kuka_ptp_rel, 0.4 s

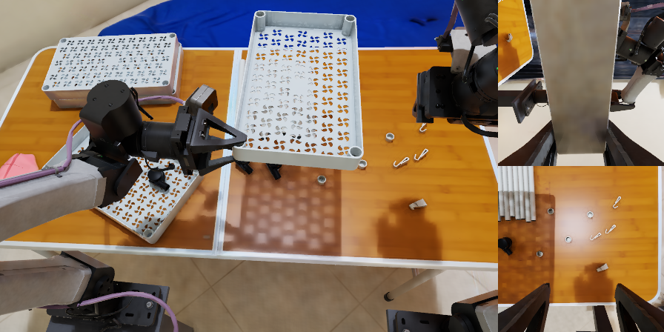R joints 21 78 87 -76 8 19, 282 -224 278, 40 1 -92, 1 -100 -1, 56. L joints -18 72 26 44 72 -89, 214 72 256, 0 -100 -1, 2 -1 100, 35. Camera -73 2 704, 49 9 -87, 10 -99 -5

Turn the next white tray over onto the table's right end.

R: PTP_REL {A1 5.28, A2 11.75, A3 12.28, A4 -3.16, A5 1.55, A6 6.09}
R: GRIP(55.2)
L: PTP_REL {A1 0.08, A2 10.77, A3 -5.39, A4 16.16, A5 0.21, A6 0.66}
L: GRIP(0.0)
